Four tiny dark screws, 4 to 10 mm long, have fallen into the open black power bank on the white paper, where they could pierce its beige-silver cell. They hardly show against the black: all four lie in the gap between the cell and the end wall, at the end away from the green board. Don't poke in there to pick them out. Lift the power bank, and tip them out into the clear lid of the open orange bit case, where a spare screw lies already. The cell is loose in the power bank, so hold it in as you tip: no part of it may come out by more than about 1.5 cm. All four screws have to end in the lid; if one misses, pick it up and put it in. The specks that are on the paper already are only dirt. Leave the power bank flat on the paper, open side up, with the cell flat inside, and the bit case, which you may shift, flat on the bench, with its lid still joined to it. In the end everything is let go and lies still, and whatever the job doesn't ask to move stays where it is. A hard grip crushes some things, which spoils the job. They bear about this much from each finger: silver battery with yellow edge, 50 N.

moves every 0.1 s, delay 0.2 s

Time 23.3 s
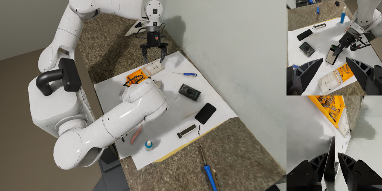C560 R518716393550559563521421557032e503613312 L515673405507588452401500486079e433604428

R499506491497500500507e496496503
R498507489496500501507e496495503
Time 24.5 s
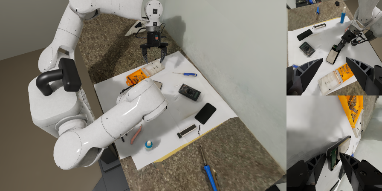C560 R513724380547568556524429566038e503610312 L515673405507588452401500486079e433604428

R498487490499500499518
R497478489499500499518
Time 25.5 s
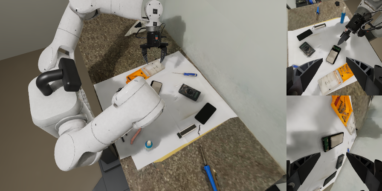C560 R511708373547569556524429567080e497596302 L515673405507588452401500486079e433604428

hold
hold
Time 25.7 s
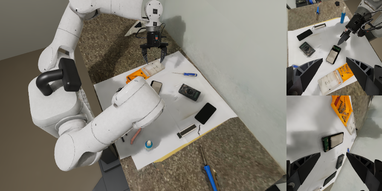C560 R511708373547569556524429567080e497596302 L515673405507588452401500486079e433604428

hold
hold
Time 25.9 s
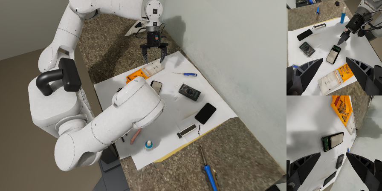C560 R511708373547568556524429566080e497596302 L515673405507588452401500486079e433604428

hold
hold
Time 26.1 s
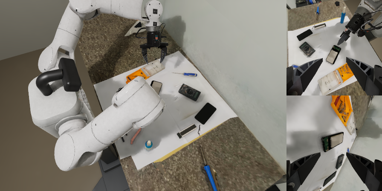C560 R511708373547568556524429566080e497596302 L515673405507588452401500486079e433604428

hold
hold
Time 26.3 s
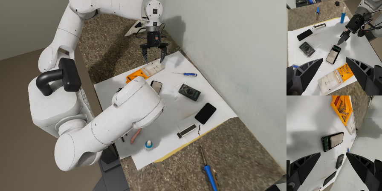C560 R511708373547568556524429566080e497596302 L515673405507588452401500486079e433604428

hold
hold
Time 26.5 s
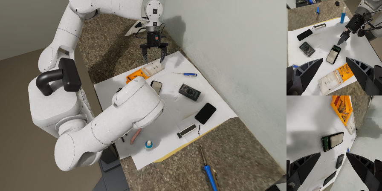C560 R511708373547568556524429566080e497596302 L515673405507588452401500486079e433604428

done
